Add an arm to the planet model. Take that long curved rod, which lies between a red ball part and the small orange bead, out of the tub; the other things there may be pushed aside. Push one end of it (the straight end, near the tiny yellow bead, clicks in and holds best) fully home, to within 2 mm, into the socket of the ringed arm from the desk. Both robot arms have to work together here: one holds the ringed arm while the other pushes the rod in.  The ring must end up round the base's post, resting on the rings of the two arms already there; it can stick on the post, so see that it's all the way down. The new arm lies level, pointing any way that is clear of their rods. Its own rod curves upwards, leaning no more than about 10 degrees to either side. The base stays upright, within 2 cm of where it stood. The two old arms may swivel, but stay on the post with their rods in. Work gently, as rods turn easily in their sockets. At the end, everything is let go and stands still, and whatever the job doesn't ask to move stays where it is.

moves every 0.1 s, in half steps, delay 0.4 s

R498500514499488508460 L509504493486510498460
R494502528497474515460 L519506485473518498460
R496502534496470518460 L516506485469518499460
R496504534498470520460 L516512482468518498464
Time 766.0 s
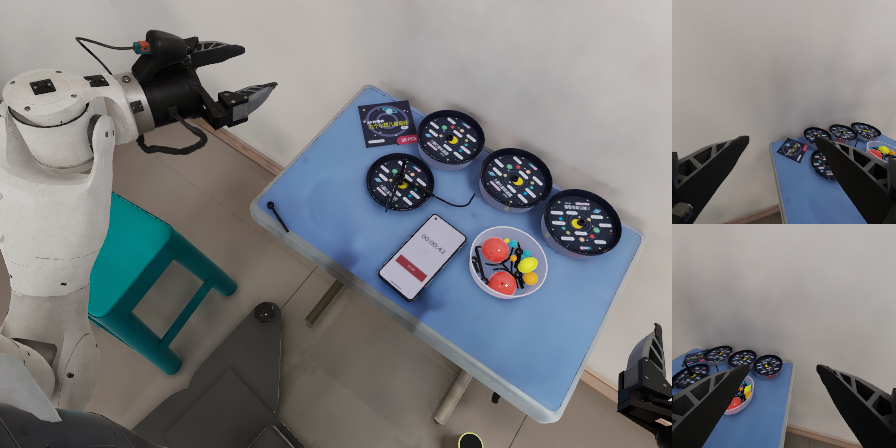C563 R590615276540526588591499459083e507642194 L471614370578525557559500419083e406642272

R494506538498470520470 L511522481463514501477
R494508538496472521485 L512534473455516505491e342396568
R490510539496474524500 L510544467447512506500e371394566
R488512537494474525500 L507548467443510509500e402400559
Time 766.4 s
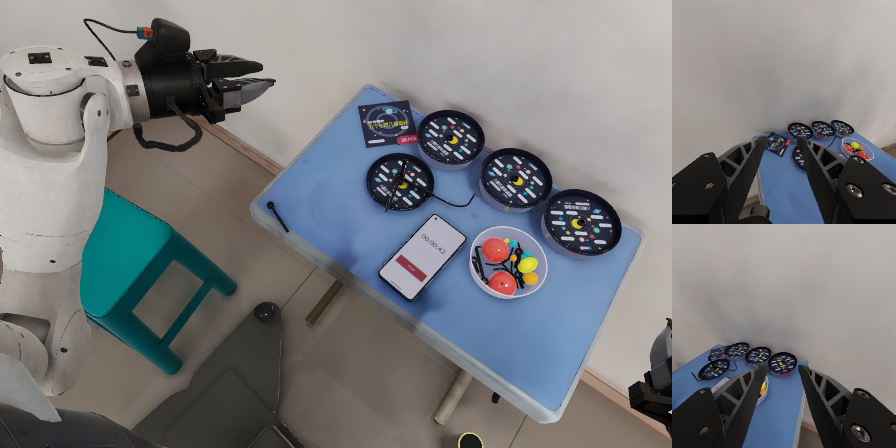C563 R589615281521530593596509475032e518640193 L475614367585531543549485414030e400639279

R485514540494476528500 L504548466445504510500e430414550
R487516541494478528500 L502546470450498511500e456434537
R484520541489482529500e554460501 L502542470459492512500
R484522541485486530500e573434463 L502538473464490513500
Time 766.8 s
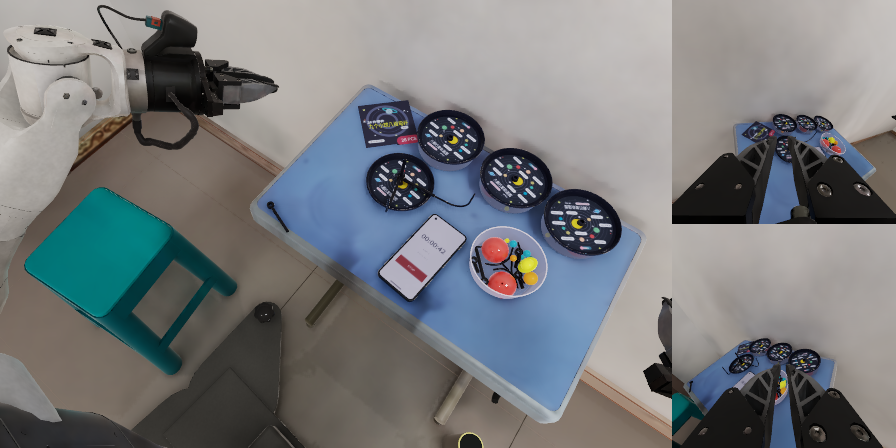C563 R587617288497534594597524494010e531634195 L477617363588539528542465416015e379626289

R483532536478494527500 L505530471469488512500e476450524
R478542537473498527500 L505530473471484515500e462422532
R477548539467506523500e565408472 L501542469472482519500
R478548537464512518500e553418489 L501542469474480518500
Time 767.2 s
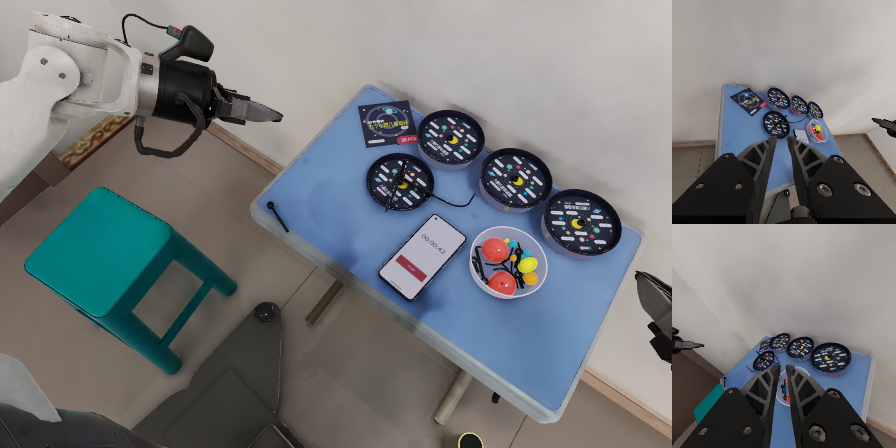C563 R583619297476535591590544507010e542626195 L478625356584552514547442434015e370614296

R477548536464516513500e538440506 L501540469476478519500
R476548534466516509500 L501538472478478520500e499454531
R474542531468516505500 L501538472480476520500e506458533
R474538531470518504500e510492538 L500538474482474522500
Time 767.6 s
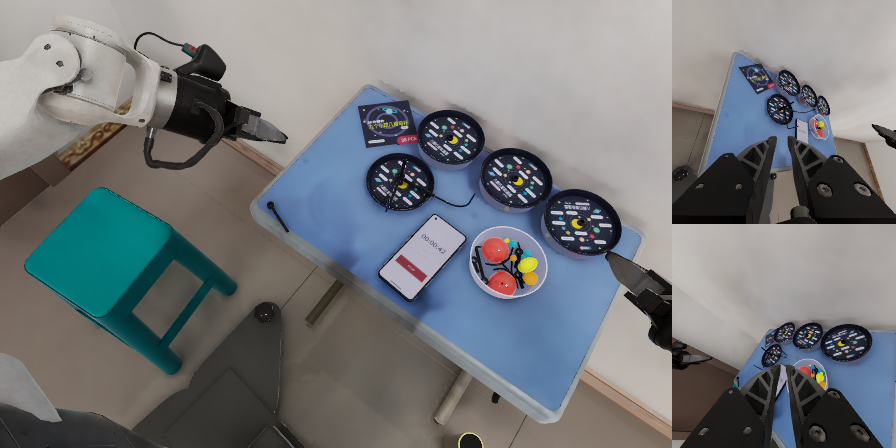C563 R579625305470544585580560497010e554611188 L479632351576563512561435454015e366604301

R475538530472518499500 L502538473485476522500
R475538530470516498500 L501534479486476521500
R477538526470516498500 L503534478486474521500
R481538525470518498500e510478551 L504534479487474523500
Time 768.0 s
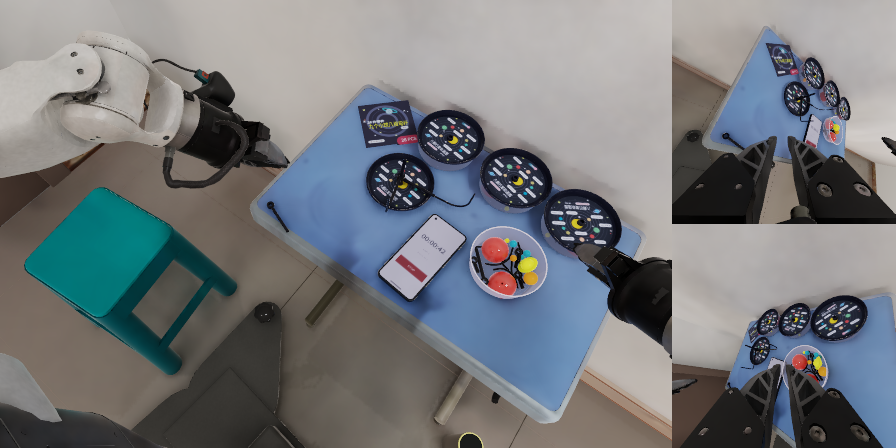C563 R576634311478562575574561471010e559605193 L478641346564576514577440478015e367597307

R485540520469518496500e510474551 L505532483489474521500
R487540516469516494500 L503532488490472523500
R487538516471516495500 L500532490491472525500e552510530
R490540513469518496500 L503532490492472522500e550498534
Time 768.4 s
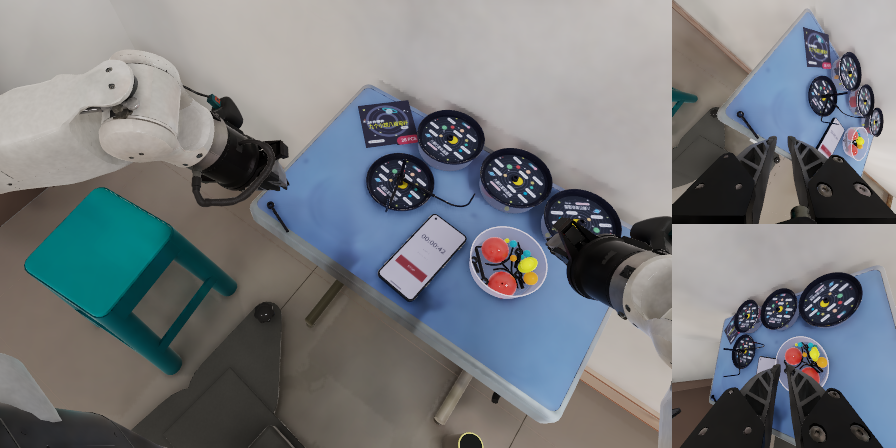C563 R572642316487576564570553452010e559605201 L477648342549586516587451497015e373602311

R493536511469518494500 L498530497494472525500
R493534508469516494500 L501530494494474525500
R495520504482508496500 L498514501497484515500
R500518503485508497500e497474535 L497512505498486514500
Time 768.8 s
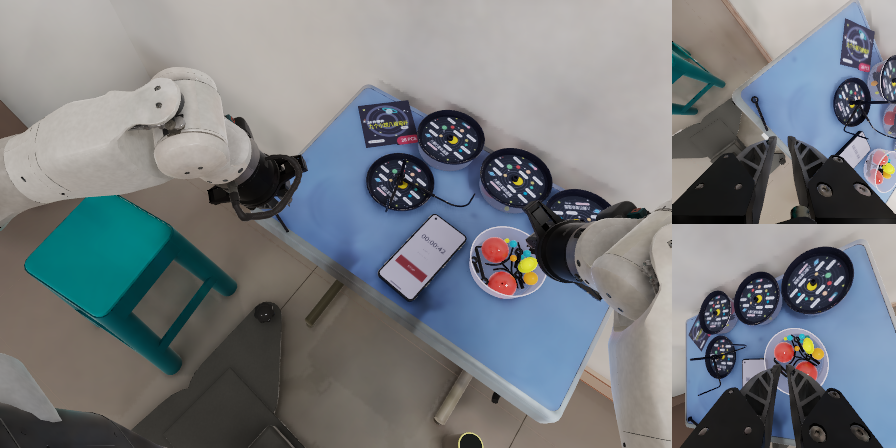C563 R569651319497590544562536430010e559601214 L478656338528595517593469522015e385608316

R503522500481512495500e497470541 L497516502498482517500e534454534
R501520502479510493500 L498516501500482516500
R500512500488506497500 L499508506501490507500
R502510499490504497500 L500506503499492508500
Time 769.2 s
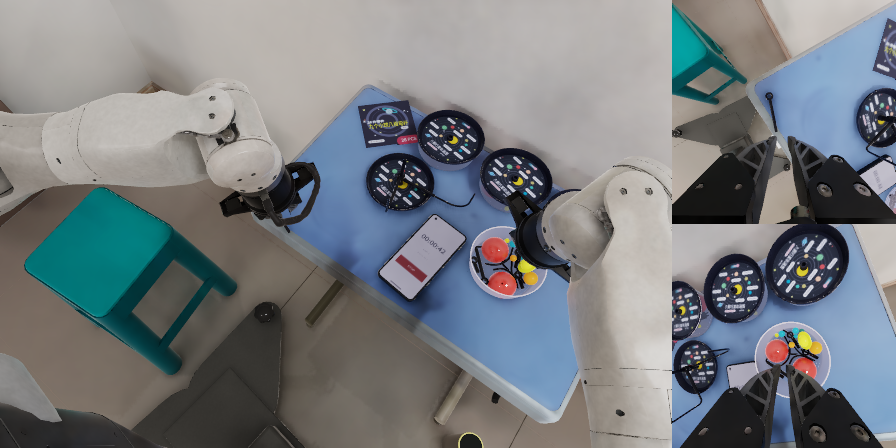C563 R567657320504596528556522420010e556600225 L477661337511598516591483537015e393602324

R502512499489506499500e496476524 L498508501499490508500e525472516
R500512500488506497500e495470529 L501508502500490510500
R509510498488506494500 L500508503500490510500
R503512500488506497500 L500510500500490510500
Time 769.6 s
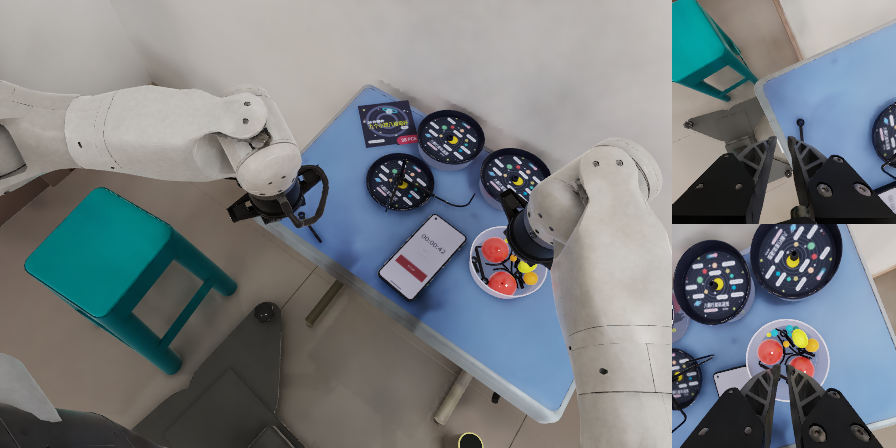C563 R567660320508598517552511415010e555596232 L477664337501599516588492546015e399596328

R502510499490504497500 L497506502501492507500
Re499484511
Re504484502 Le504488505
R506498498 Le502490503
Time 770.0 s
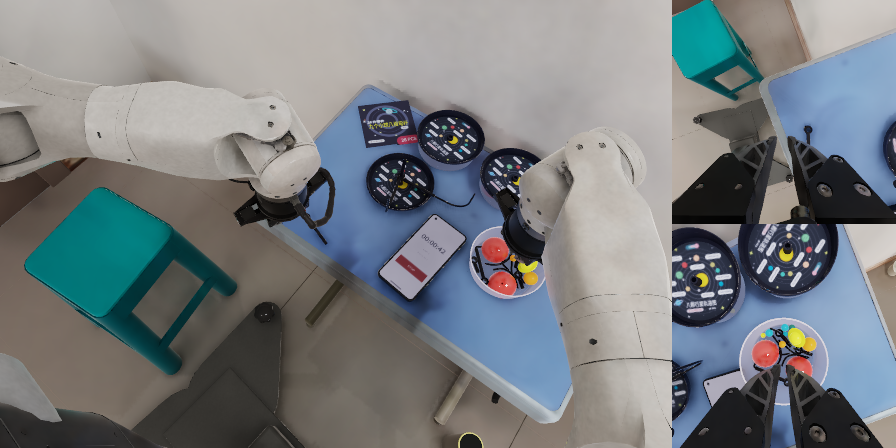C563 R567663320510599509548503413010e553593237 L477666337493599515585498553015e404592331

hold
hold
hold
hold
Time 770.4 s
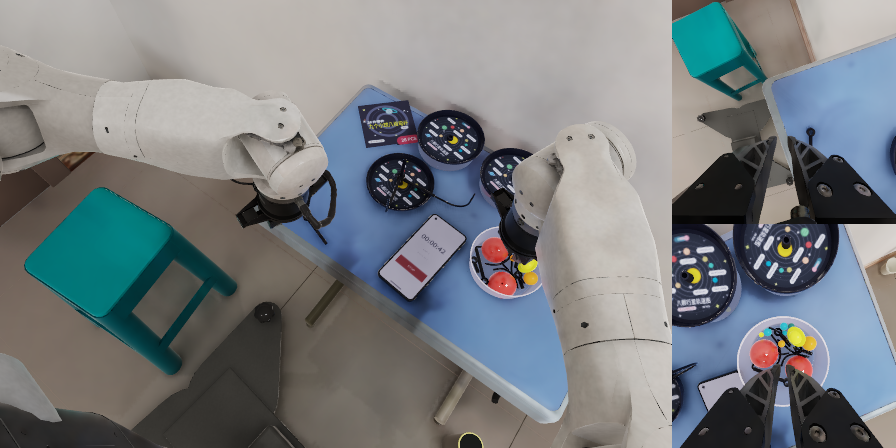C563 R567664320511599506548500412010e552591240 L477666337491598515584500555015e406590332

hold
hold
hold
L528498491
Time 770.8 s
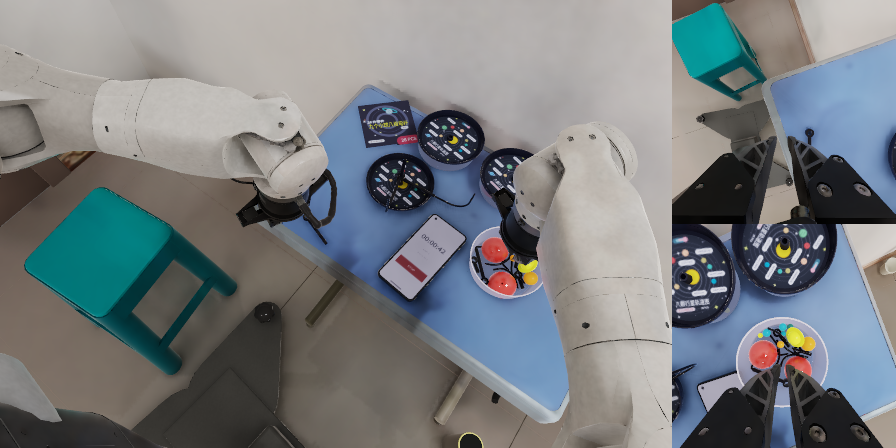C563 R567664320511599506547500412010e552591240 L477666337491598515584500555015e406590332

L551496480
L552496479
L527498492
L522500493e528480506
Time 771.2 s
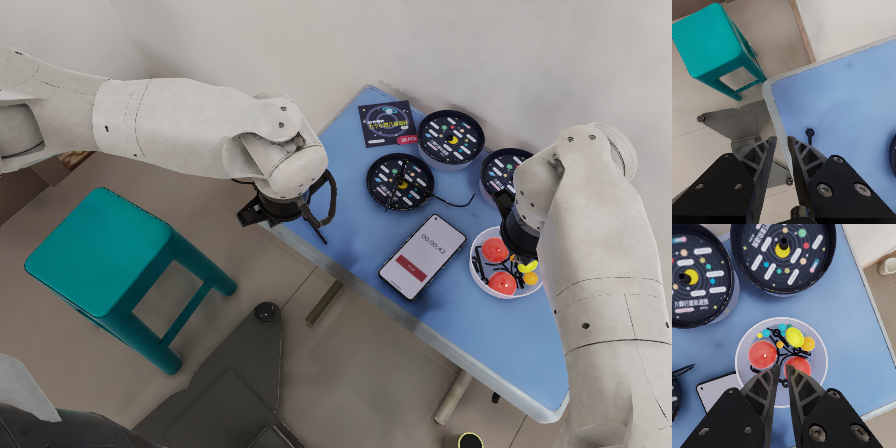C563 R567664320511599505547500412010e552591240 L478666337490598515584500555015e408590332

L524502491e532480505
L525500493
L519502492
L517502492
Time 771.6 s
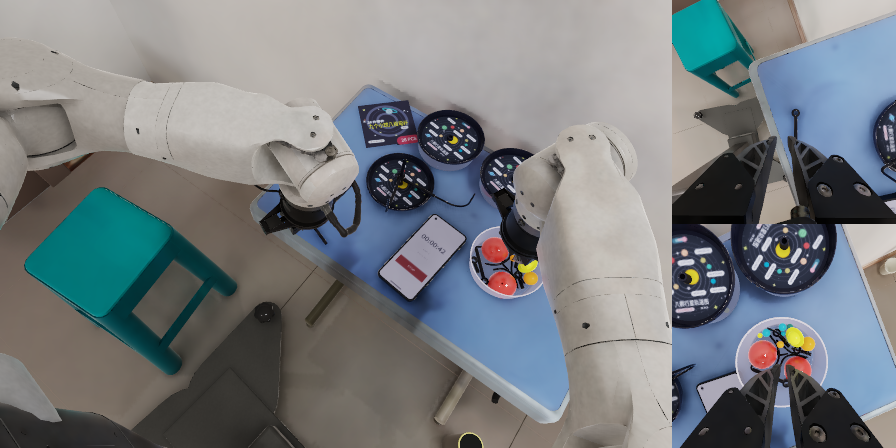C563 R567664320511599506547500412010e552591240 L486666333491598515584500555015e416589333

L513502494
L510502497
L509500495e514488502
L511500494e514486502
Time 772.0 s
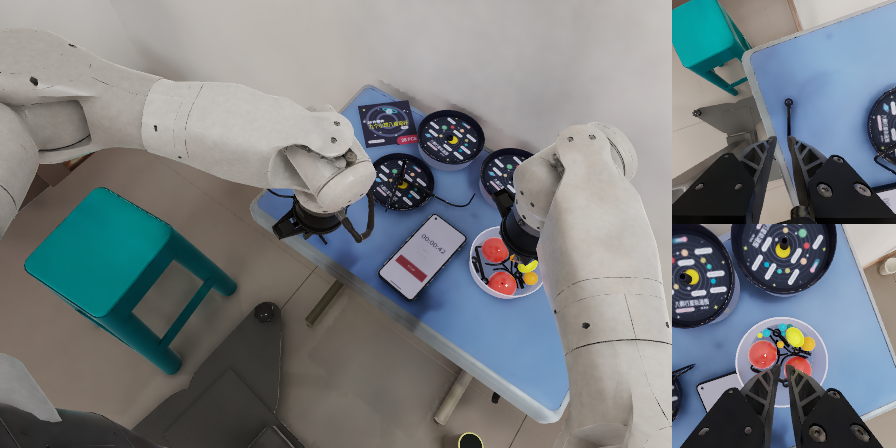C563 R567664320511599506547500412010e552591240 L491666332491598515584500555015e421587333

L512500499
L506502498
hold
hold
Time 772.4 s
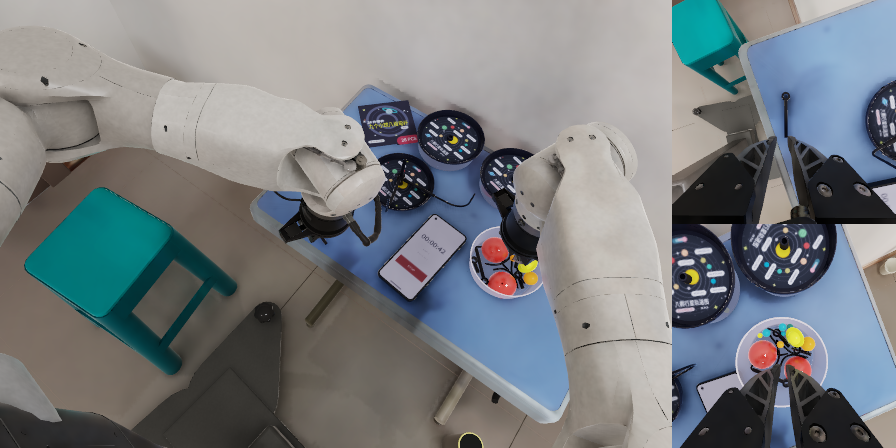C563 R567664320511599506547500412010e552591240 L493666330491598515584500555015e424587333

hold
R507516505
R513532507
R512542503 L493512511
R510546500 L486526524498498501500
R501536502 L481538525
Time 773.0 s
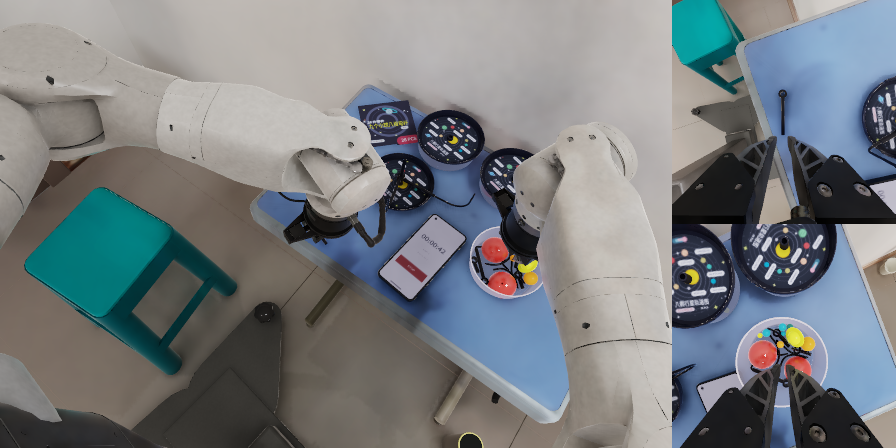C563 R568664320511599506547500412010e552591240 L494666330491598515584500555015e425586333

R497526502 L486540521
R495516504 L492532509
R496514498e500494503 L495522504
R498510497e503492500 L498512501
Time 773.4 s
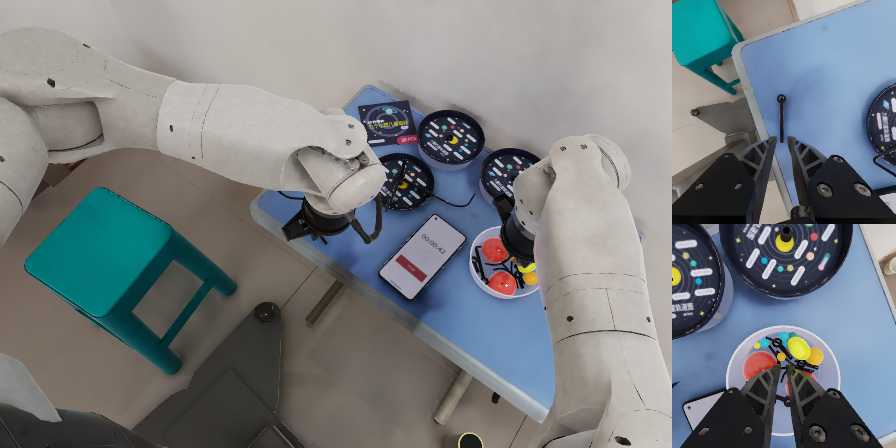C563 R570670322511599506547500412010e550593243 L493669332491598515584500555015e424587333

R503504498 L498506501
R502502499500500500491 L498502501500500500485
R502502499500500500491 L500502500500500500485
hold
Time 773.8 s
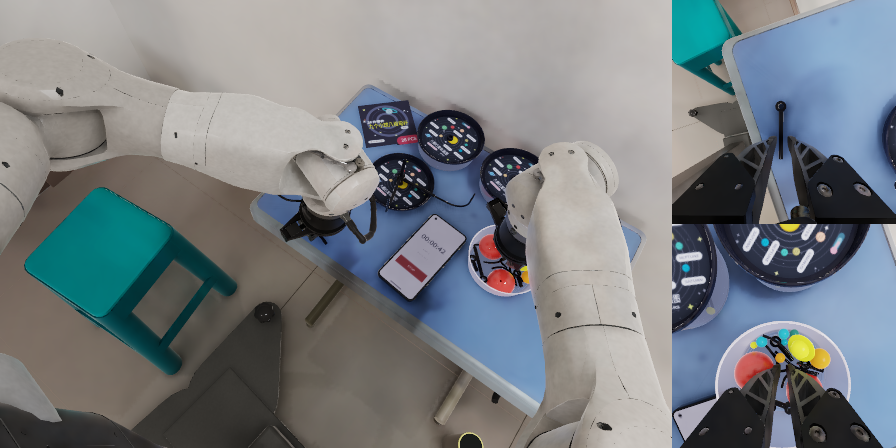C563 R568674322510599506547500412010e548593244 L491675335490598514583500556015e423590333

hold
hold
hold
R499494498 L500482500
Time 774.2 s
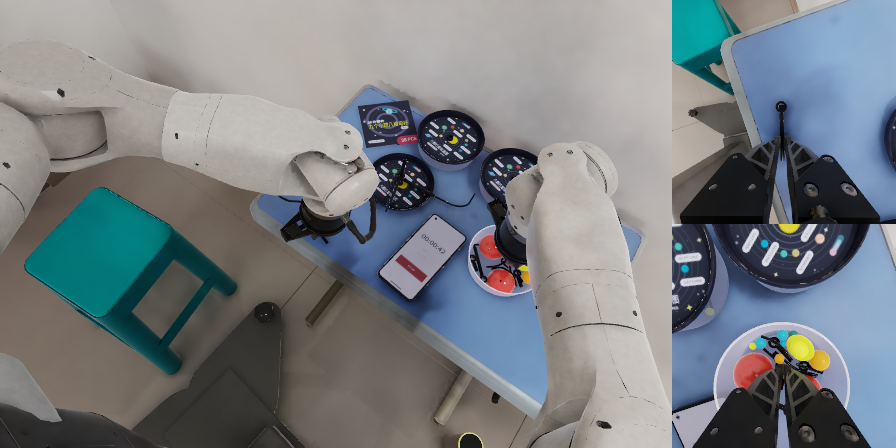C563 R569674322511599506548500412002e548593244 L491675335490598514583500556004e423590333

R499488498 L500464500
R500490500 L501466502
R500478503 L503484500
R500470503 L499494498
R499470506 L500496500
R499476506 L502496499
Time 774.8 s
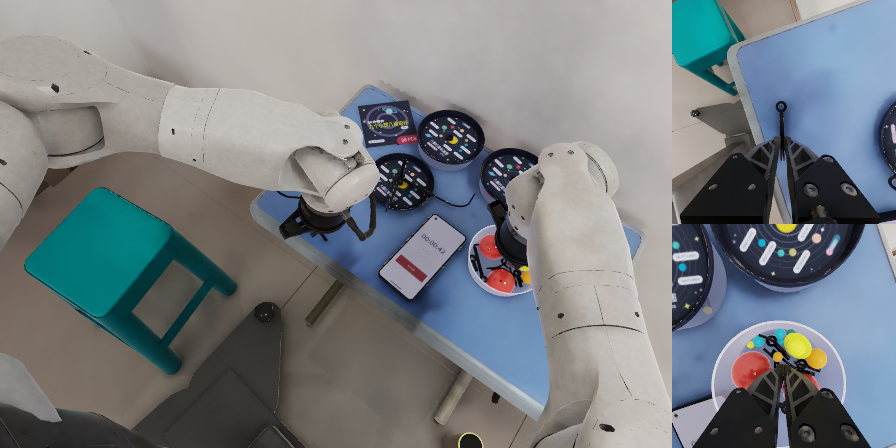C563 R569674321511599505548499412002e549593244 L491673335489598514583501556004e423589333

R498478504e506480501 L502496499
R498480504e506478501 L502496499
R502482503
R501484502
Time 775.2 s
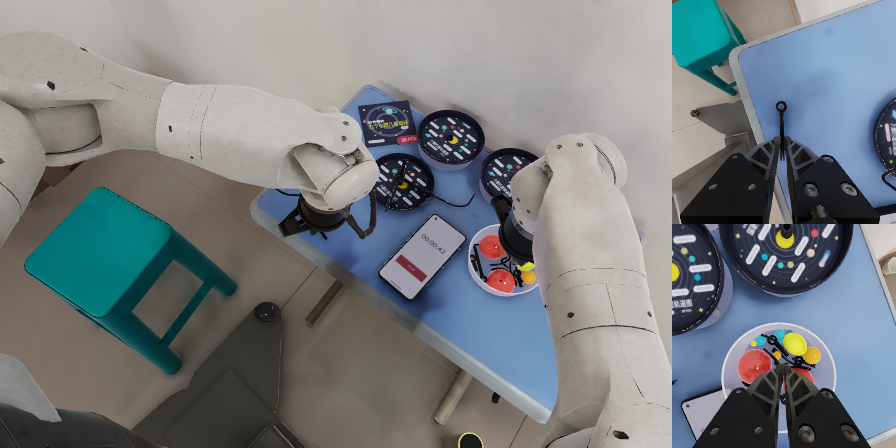C563 R569670321511599505548499412002e550591243 L491671335490598514583501555004e423588333

R498484501
R500484503
R498488504
R500492503
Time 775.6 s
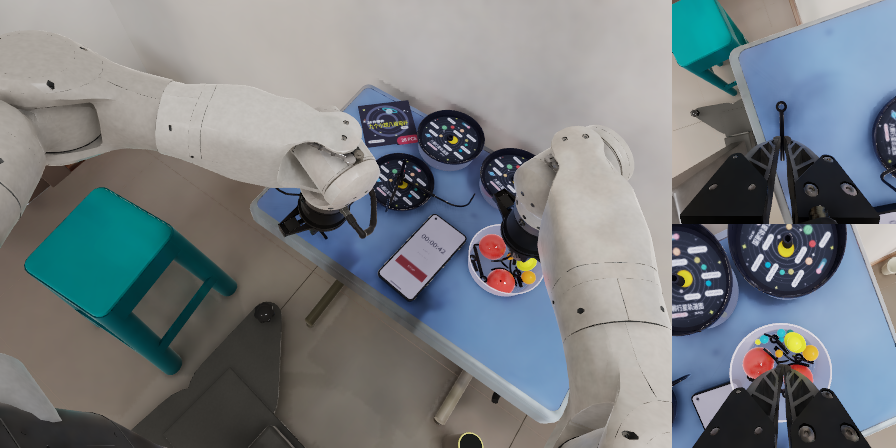C563 R569667322511599506547500412002e551588243 L491671335490598514583501556004e423588333

R498496501
R498496501
R498496504
R498496504
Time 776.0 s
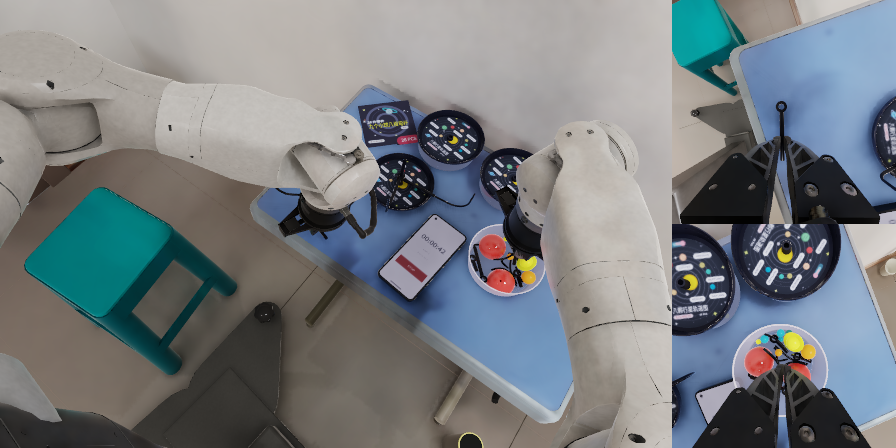C563 R569665322511599505547499412002e551587243 L491671335490598514583501556004e423588333

R500496503
hold
hold
hold
hold
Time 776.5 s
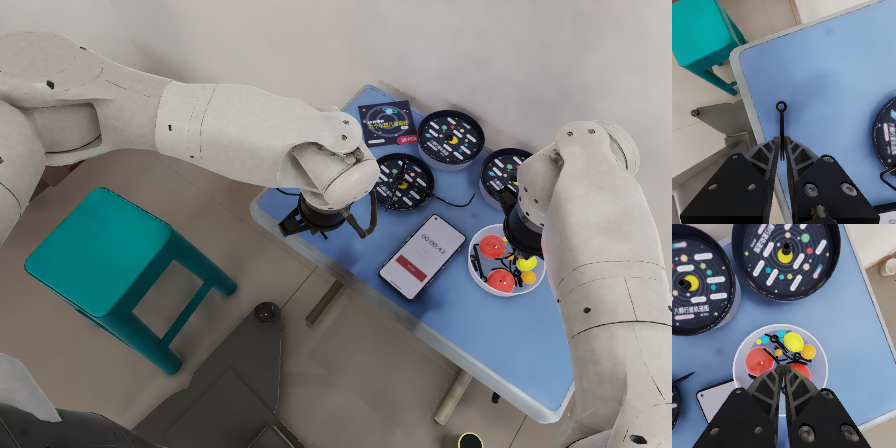C563 R569665322511599506547500412002e551587243 L491671335490598514583501556004e423588333

R488492497507498509499 L503484500500512490497
R477486493515496519499 L506468501497526480497
R473488488519494521499 L510460500499530476497
R464492487519492521499 L515462496500530477497
R457496488517492522499 L523462494500530477497
R456496486516494520499 L529460498501530476497e462508494
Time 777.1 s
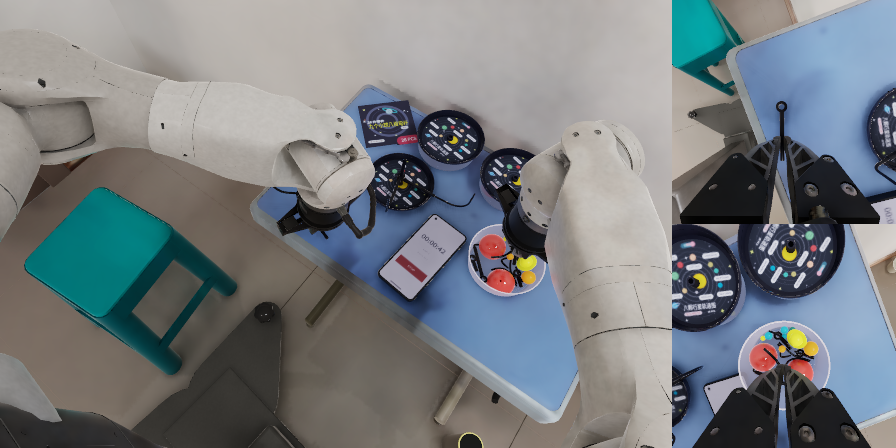C563 R567663322506599509548505412002e553587240 L492669335495599514586497550004e420587333

R454498483516494520499 L538462496504530476497e472514494
R451498483519494521499e511534443 L542470492504530476497
R447500481519494521499e507538441 L549474492506530475497
R444500480517494522499 L551478493507528477497
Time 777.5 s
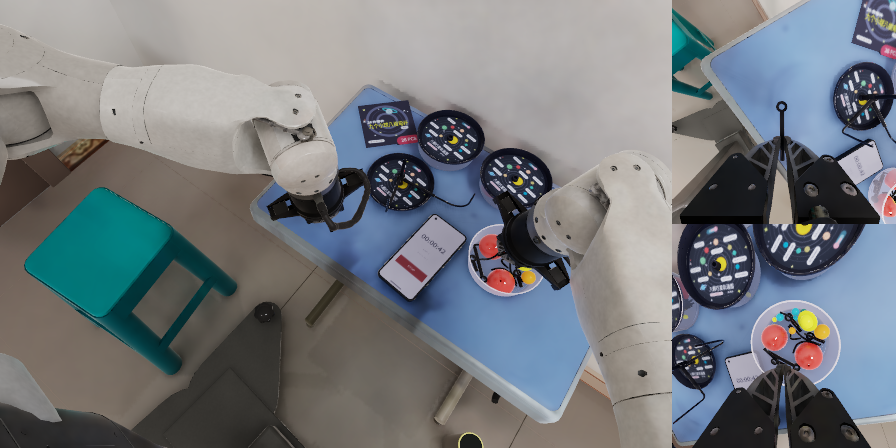C563 R560661320491597522550524417002e559589229 L496660335515598512594482530004e410586333

R444500480519494521499 L555484490508528478497
R445500482519494521499 L558486490510528477497e503528495
R448502480518492519499 L555492490510526477497e502532493
R450500481518494519499 L554498491510524477497
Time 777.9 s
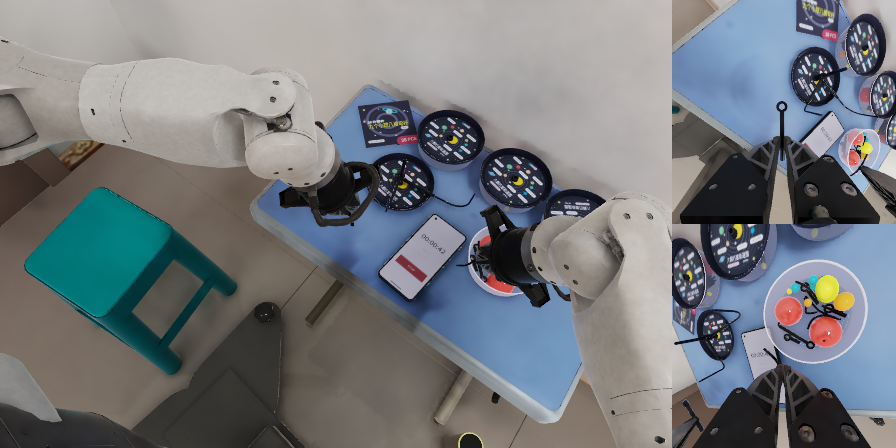C563 R550660317476591534548542423002e561594218 L506653333535593511593464508004e406587333

R452502481519494521499e491530456 L551502490511526476497
R454502483519494521499e489532460 L547506489514526476497
R474504490510498513499 L523510494509514488497
R478504492509498511499 L519510492507512489497
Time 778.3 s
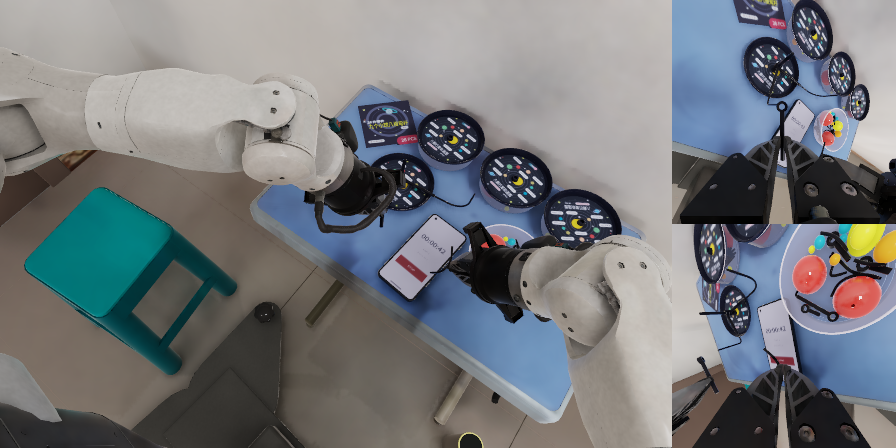C563 R541659314463582543545557431002e562597209 L516650331551586509586450489004e407591332

R475498494514496514499 L526508495510516484497
R479504489510496513499 L519514492507514487497
R482504494510498510499 L512516493509512488497
R483500498510498510499 L509518493510510487497
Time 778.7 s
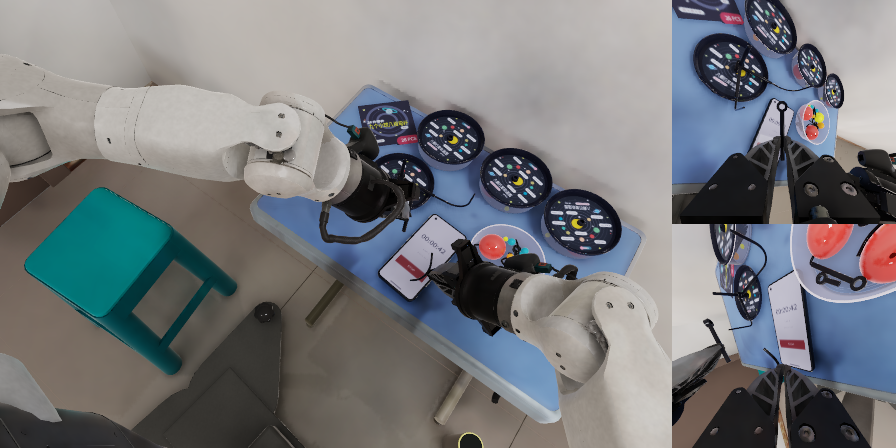C563 R532659312451570552539571441002e561602202 L526650329565575506573439470004e407593331

R483502495507498509499 L505518491507510489497
R490500497506498508499 L504516492507508492497
R494502499504498505499 L502512499505506493497
R501502504 L497510500
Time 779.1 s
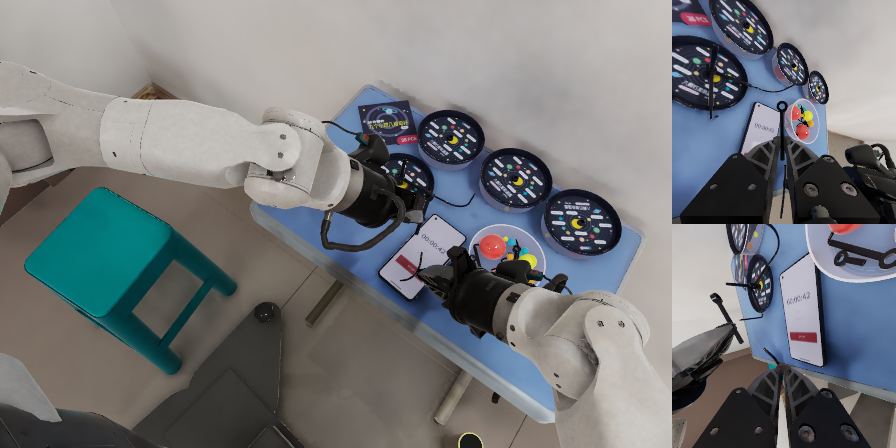C563 R528658311445562556534578448002e560604199 L531650328573568505564434460004e407595331

R502500509 L497508502
R506498511 L497506500
R506498508 L496506501
R502500503e505490503 L497506500
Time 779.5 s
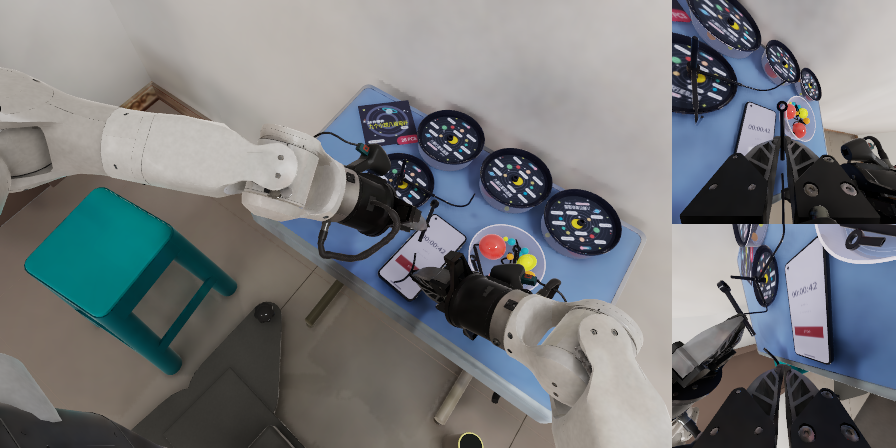C563 R526658311440556557531582452002e559605199 L532652326578562503556432453004e406596330

Re506490501 L498504501
R500504497
hold
hold
